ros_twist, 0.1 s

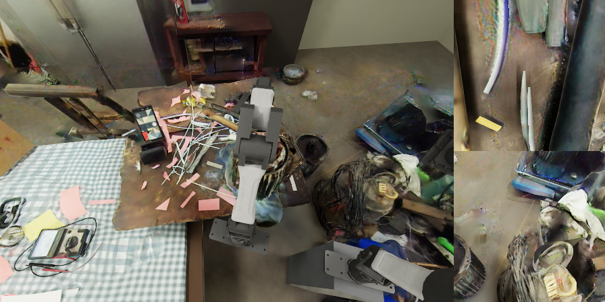R 309 -307 210, 70 -27 -66, -36 -93 1, 47. L 450 164 59, 35 -9 -93, 88 -31 36, 14. Camera -122 191 728, 51 15 -84, 27 -96 -1

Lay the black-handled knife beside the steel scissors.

right_twist: {linear: {x: -0.007, y: 0.002, z: -0.003}, angular: {x: 0.00, y: 0.00, z: 0.00}}
right_gripper: {position: 0.046}
left_twist: {linear: {x: -0.091, y: 0.102, z: 0.019}, angular: {x: 0.22, y: 0.13, z: -0.51}}
left_gripper: {position: 0.036}
